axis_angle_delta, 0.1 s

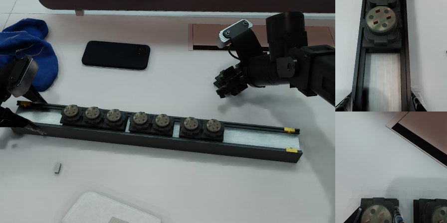R 581 -134 34, 54 44 -72, 63 -78 -1, 33. L 468 253 38, -8 -70 -71, -99 10 1, 54. Camera 80 -13 593, 58 1 -81, 2 -100 0

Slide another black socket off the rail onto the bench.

right position: 0.0 0.0 0.1; rotation: 0.00 -1.00 -0.01 0.4; gripper: 4.9
left position: 0.0 0.0 0.0; gripper: 1.3
